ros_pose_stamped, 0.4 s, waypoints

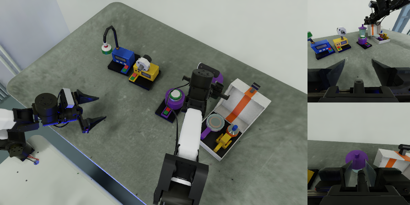R 595 -128 147, 86 7 -50, 8 -100 -1, 36. L 275 146 110, 82 -46 -35, -49 -87 0, 83. Camera 80 -241 821, 40 29 -87, 59 -81 0
right_pose: {position: {x: 0.5950, y: -0.1277, z: 0.1473}, orientation: {x: -0.866, y: -0.031, z: -0.499, w: 0.025}}
right_gripper: {position: 0.0355}
left_pose: {position: {x: 0.2747, y: 0.1459, z: 0.1096}, orientation: {x: 0.795, y: -0.208, z: 0.551, w: 0.146}}
left_gripper: {position: 0.0829}

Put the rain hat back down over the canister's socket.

right_pose: {position: {x: 0.6356, y: -0.1150, z: 0.1325}, orientation: {x: -0.853, y: -0.045, z: -0.520, w: 0.027}}
right_gripper: {position: 0.0362}
left_pose: {position: {x: 0.2747, y: 0.1457, z: 0.1096}, orientation: {x: 0.795, y: -0.208, z: 0.550, w: 0.146}}
left_gripper: {position: 0.0838}
